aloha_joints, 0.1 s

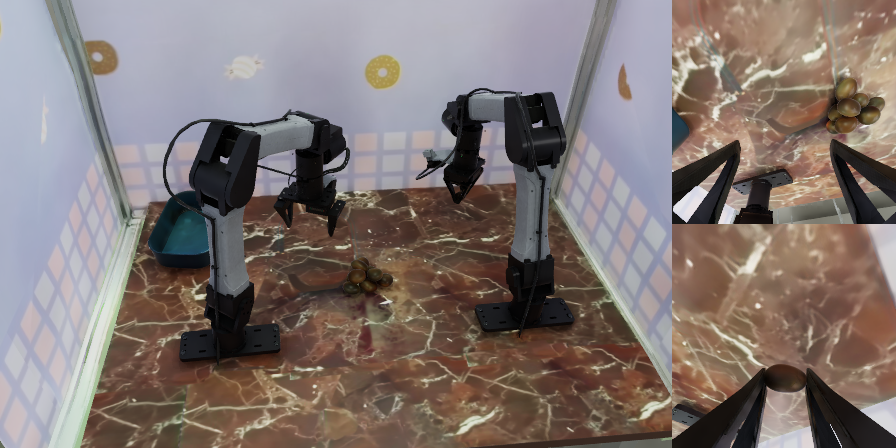R joints 8 110 85 -67 0 -39, 347 -264 85, -3 -1 -100, 73 -68 -2, 41. L joints -40 95 77 -73 0 -15, 220 125 126, -3 2 -100, -41 -91 0, 97. Camera -772 191 944, 77 -10 -63, -12 -99 0
[-0.698, 1.657, 1.337, -1.283, 0.003, -0.270, 0.98, 0.141, 1.917, 1.488, -1.174, 0.008, -0.688, 0.42]

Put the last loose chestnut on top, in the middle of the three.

[-0.548, 1.604, 1.374, -1.337, 0.012, -0.190, 1.00, 0.268, 1.881, 1.528, -1.215, 0.009, -0.544, 0.37]
